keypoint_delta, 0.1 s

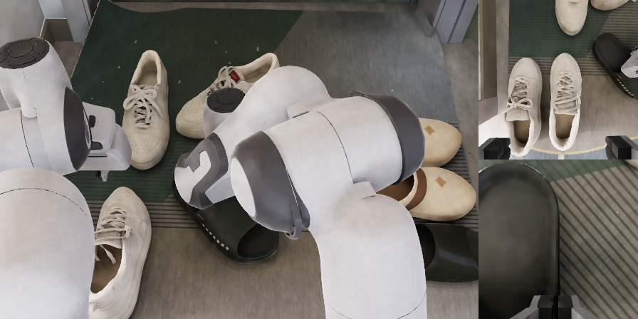R -19 1071 671, 1 100 1, 68 -2 73, 4. L -271 819 533, 0 100 0, 100 0 0, 76. Camera 1133, 0 82 57, 100 0 0

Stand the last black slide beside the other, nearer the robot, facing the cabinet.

R501470498503499503496500497 L500500500505500500496500500
